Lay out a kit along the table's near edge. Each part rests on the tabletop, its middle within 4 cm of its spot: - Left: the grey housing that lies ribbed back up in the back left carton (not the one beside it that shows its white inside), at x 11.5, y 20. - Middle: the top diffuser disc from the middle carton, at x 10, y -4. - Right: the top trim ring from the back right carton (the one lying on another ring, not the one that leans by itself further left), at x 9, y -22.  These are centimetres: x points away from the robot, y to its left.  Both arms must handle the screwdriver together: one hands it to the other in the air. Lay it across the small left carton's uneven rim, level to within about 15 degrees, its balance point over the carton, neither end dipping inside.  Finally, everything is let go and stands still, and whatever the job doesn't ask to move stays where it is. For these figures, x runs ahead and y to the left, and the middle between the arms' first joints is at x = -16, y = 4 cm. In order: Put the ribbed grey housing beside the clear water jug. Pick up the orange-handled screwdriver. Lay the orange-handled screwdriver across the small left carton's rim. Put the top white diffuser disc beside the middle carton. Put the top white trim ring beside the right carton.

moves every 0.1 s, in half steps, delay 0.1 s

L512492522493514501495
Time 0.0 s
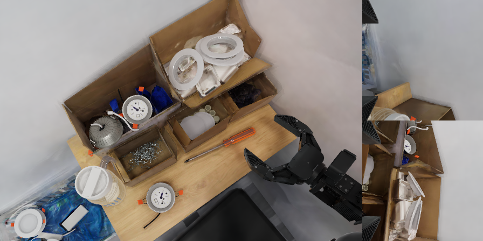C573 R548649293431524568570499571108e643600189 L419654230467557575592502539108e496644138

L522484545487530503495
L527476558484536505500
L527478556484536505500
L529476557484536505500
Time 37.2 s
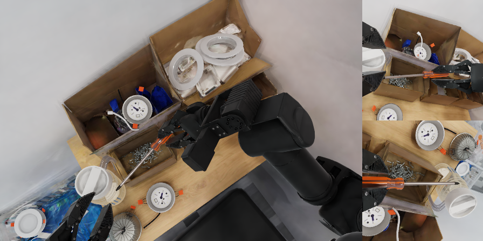C573 R493666288446584491427459554023e593649248 L463643250516560578568551447039e454600115

R475544519488488476490e452486568
R487516513496494491490e477492536
R495502506
hold
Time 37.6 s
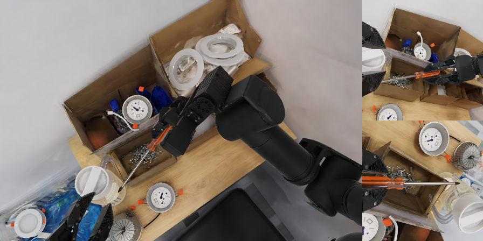C573 R490671291455588484421469552023e587648257 L463643250516560578568551447039e454600115

hold
hold
R502500501501500498538
R502500501501500498538
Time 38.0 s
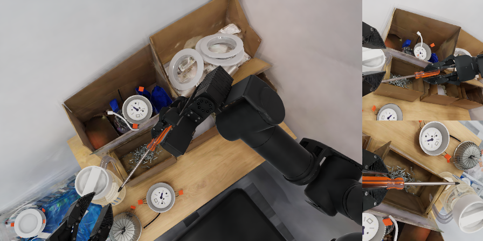C573 R490671291455588484421469552028e587648257 L463643250516560578568551447039e454600115

R500500500500500500532
R499500502500500500514
R499500502
R500498500
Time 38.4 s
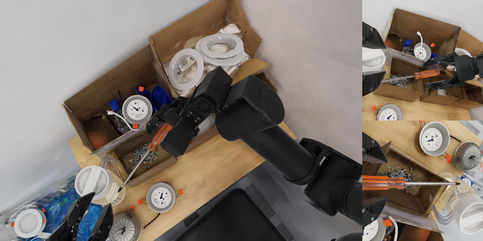C573 R490671291455588484420469552060e588648256 L463643250516560578568551447039e454600115

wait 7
R506498501499502502500e505502494
R521490499501506507500e522508473
R544482498502514514500e546512445
R566474498506520519500e566512419
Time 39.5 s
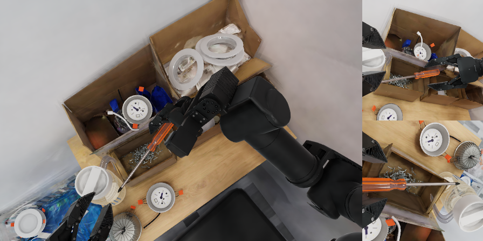C573 R493669291450586487425464555060e592648251 L463643250516560578568551447039e454600115

R591470501509522518500e578504403
R606464502512524515500e582494396
R610460504517524511500e581484398
R604462499517522506500e574476407
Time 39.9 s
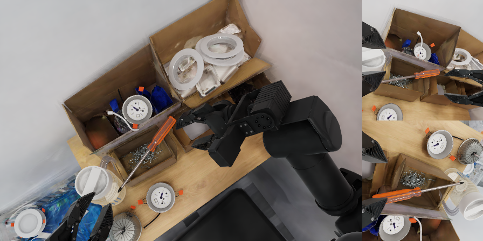C573 R512660292440580504439450561060e606648234 L463643250516560578568551447039e454600115

R584466498515518501500e559474427
R555480497510510498500e536482455
R523492498e514492480
R506500501
